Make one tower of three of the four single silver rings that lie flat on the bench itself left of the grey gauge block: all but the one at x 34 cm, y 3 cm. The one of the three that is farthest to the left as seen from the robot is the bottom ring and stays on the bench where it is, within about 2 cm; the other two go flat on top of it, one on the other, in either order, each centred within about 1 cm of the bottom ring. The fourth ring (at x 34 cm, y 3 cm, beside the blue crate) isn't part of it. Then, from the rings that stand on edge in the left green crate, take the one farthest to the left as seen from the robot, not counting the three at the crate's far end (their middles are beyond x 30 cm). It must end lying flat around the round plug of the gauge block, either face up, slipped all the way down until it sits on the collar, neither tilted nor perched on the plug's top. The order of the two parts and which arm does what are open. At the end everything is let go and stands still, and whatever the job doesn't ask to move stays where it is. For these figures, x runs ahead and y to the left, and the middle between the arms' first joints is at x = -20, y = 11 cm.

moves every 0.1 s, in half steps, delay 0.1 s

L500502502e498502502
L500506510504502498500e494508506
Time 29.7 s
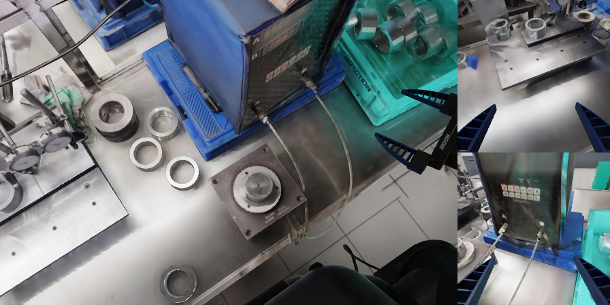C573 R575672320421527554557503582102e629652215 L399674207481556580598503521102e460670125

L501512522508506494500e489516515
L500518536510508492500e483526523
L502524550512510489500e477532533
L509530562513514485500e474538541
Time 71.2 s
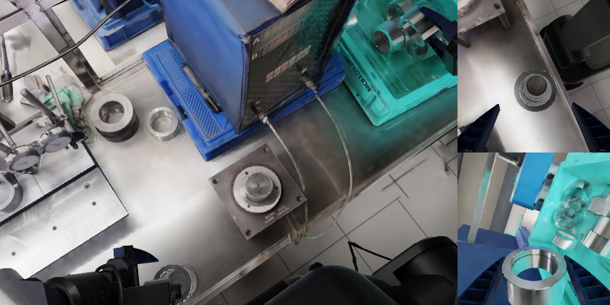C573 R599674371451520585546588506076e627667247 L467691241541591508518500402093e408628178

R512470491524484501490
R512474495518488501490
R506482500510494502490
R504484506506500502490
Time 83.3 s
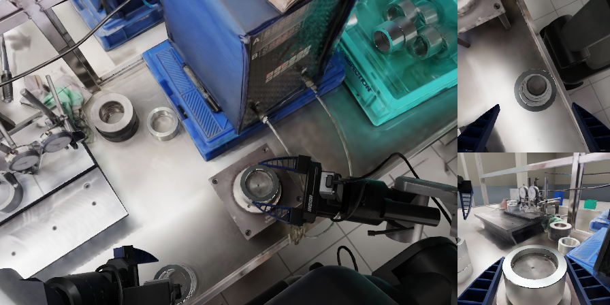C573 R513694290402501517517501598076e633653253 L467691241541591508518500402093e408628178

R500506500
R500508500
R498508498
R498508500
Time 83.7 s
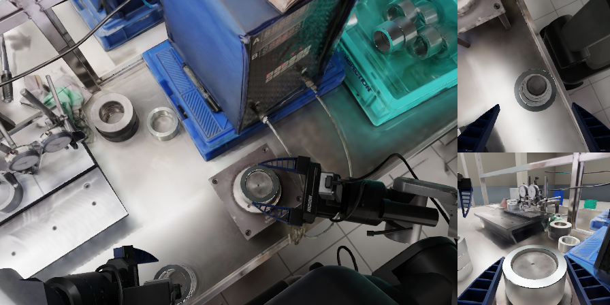C573 R513696290402501517517500598076e633654253 L467691241541591508518500402093e408628178

R498506500
R500506500
R500508498
R500506498
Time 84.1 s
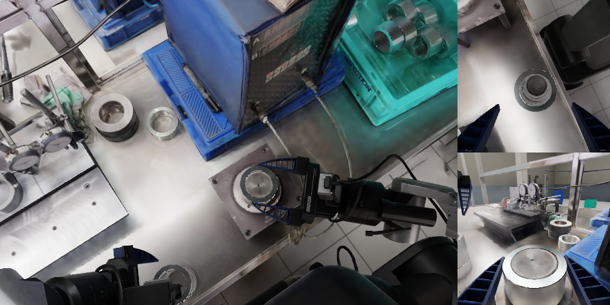C573 R513697290402501517517500598076e632655254 L467691241541591508518500402093e408628178

R500504500
R500504500
R500504500
R500504500
R500504500
R500504500
R502504500
R502504500
R502504500
R502504500
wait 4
R500502500500500500519
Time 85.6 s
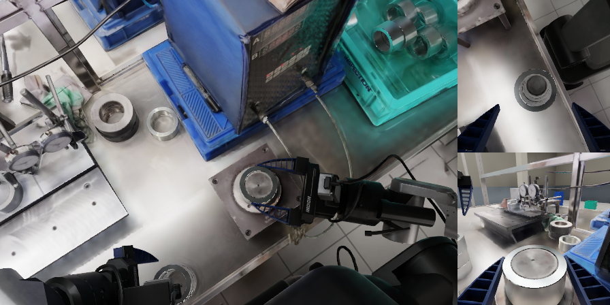C573 R513697290401500517517500599076e632656254 L467691241541591508518500402093e408628178

R500502500500500500519
R500500500500500500515
hold
hold
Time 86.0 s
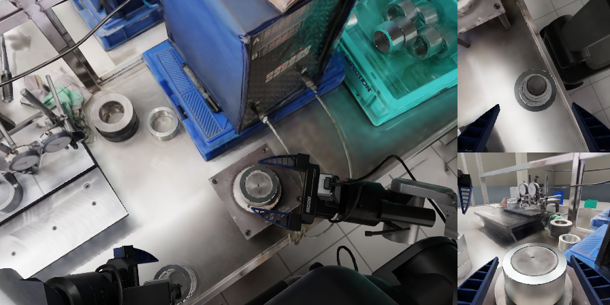C573 R513698290401501517517500599093e633655253 L467691241541591508518500402093e408628178

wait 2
R512470497
R524444495
R552430490
R573428485
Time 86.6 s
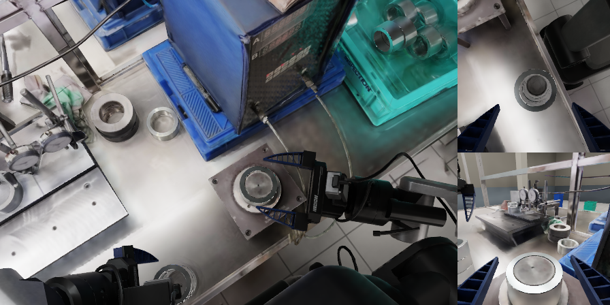C573 R518688290401500517517500599093e635646252 L467691241541591508518500402093e408628178

R569444485
R555458487
R530480495
R510496498
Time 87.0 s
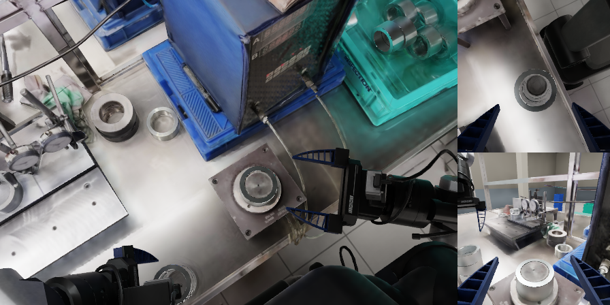C573 R529679287401500517517500599093e638631248 L467691241541591508518500402093e408628178

hold
hold
hold
hold
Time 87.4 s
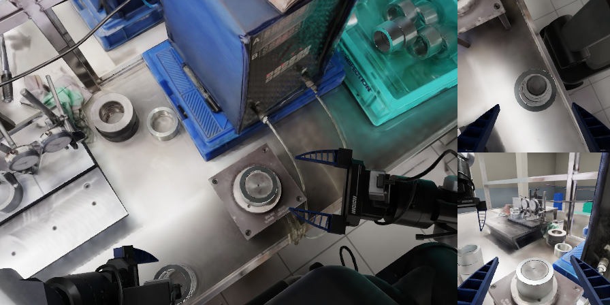C573 R529679287401501517517500599093e638630247 L467691241541591508518500402093e408628178

hold
hold
hold
hold
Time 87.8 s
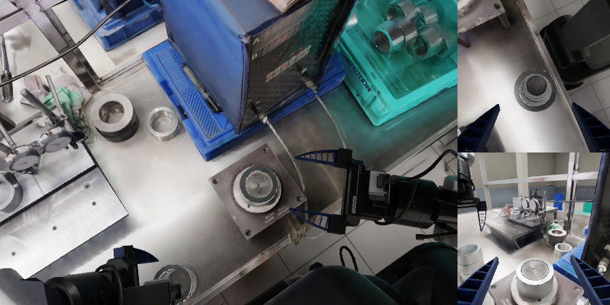C573 R529679287401501517517500599093e638630247 L467691241541591508518500402093e408628178

hold
hold
hold
hold
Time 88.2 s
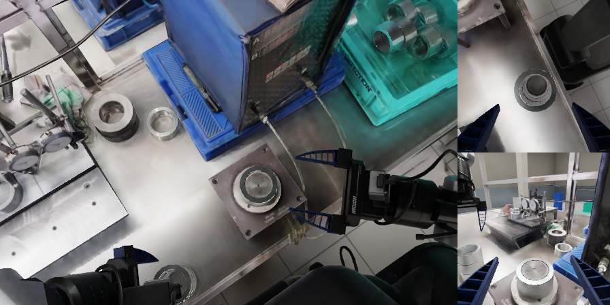C573 R529679287401501517517500599093e638630247 L467691241541591508518500402093e408628178

hold
hold
hold
hold
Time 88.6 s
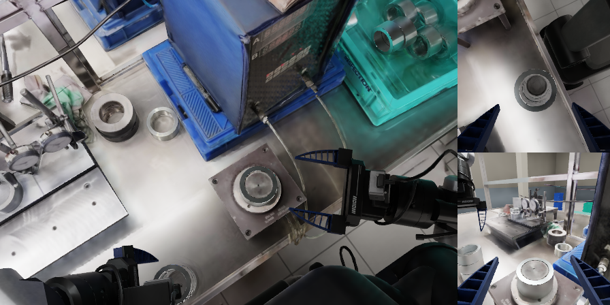C573 R529679287401501517517500599093e638630247 L467691241541591508518500402093e408628178

done
